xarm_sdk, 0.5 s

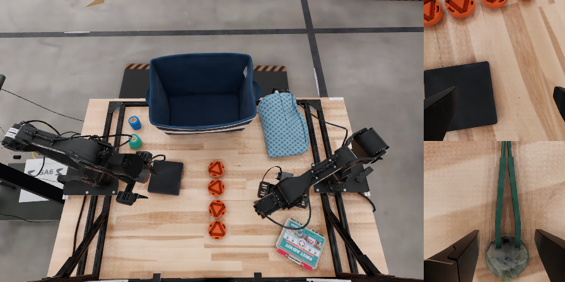R -76 -249 35, 20 -8 -98, -26 -97 3, 46. L -68 229 180, -14 -50 -86, -96 28 0, 79. Camera -301 9 1037, 42 0 -91, -1 -100 -1
right.set_servo_cartesian([-76.1, -248.6, 35.2, 178.3, -12.5, -14.6])
right.set_gripper_position(494)
left.set_servo_cartesian([-67.9, 228.5, 179.9, 179.9, -31.1, -106.0])
left.set_gripper_position(838)

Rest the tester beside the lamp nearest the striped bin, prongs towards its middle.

right.set_servo_cartesian([-73.7, -249.3, 24.8, 178.1, -12.7, -14.3])
right.set_gripper_position(145)
left.set_servo_cartesian([-67.9, 228.4, 179.9, 180.0, -31.1, -106.1])
left.set_gripper_position(850)
